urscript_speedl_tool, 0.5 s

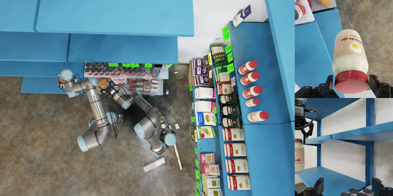R -343 1382 424, -74 0 68, 68 0 74, 88. L -661 1294 406, -53 84 11, -19 1 -98, 69. Camera 1656, 5 98 20, 100 -5 0

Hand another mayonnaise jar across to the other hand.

speedl(in_tool([0.000, 0.000, 0.000, 0.00, 0.00, 0.00]), a=5) # right
rq_move(0) # right
speedl(in_tool([-0.149, 0.224, 0.072, -0.12, -0.12, -0.15]), a=5) # left
rq_move(169) # left
